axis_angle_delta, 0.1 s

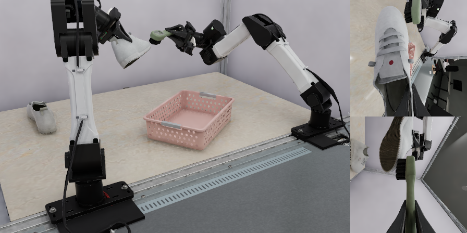R 467 -77 296, -1 95 30, -39 -28 88, 14. L 318 145 317, -8 -78 -62, -46 -52 72, 6. Camera -721 591 555, 79 -46 -40, -51 -86 0

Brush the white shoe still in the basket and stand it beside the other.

right position: -4.3 1.3 3.7; rotation: 0.22 -0.94 -0.26 6.8; gripper: 0.0
left position: 0.4 0.2 -0.3; rotation: 0.75 -0.46 0.49 1.6; gripper: 0.0
